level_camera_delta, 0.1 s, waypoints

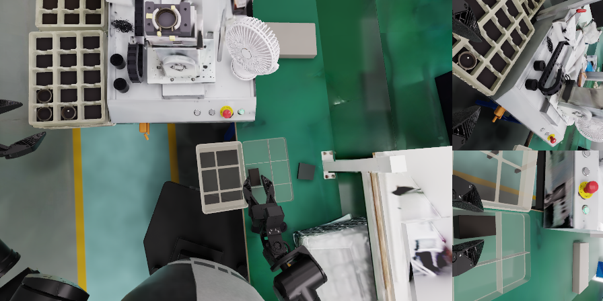R 159 851 -18, -9 59 80, 99 0 11, 42. L -441 655 143, 63 57 53, 66 -2 -75, 92. Camera 884, 7 99 9, 100 -7 0

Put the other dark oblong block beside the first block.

R499482494500500500501
